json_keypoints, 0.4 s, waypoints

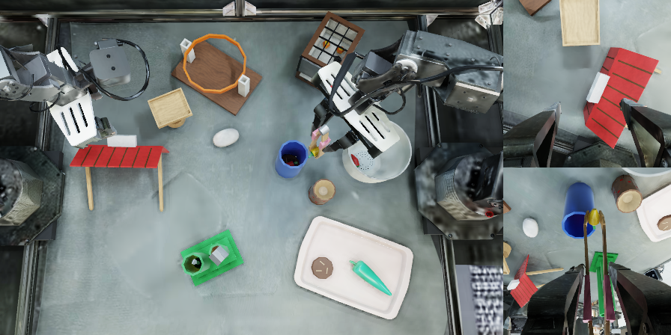R 59 -138 212, -18 29 -94, -82 -57 -2, 22. L 119 238 181, 10 -24 -97, -92 -38 0, 64. Camera -122 -7 845, 21 -2 -98, -1 -100 2
{"right": {"points": [80.3, -172.4, 324.4, 76.3, -125.8, 212.0, 41.7, -149.7, 211.1]}, "left": {"points": [107.0, 267.0, 297.2, 79.6, 222.0, 181.4, 157.7, 254.3, 181.3]}}

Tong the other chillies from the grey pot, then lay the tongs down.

{"right": {"points": [79.8, -165.5, 325.3, 67.3, -124.5, 212.8, 50.8, -135.8, 212.3]}, "left": {"points": [107.0, 266.2, 297.7, 78.9, 221.7, 181.7, 157.7, 254.6, 181.4]}}
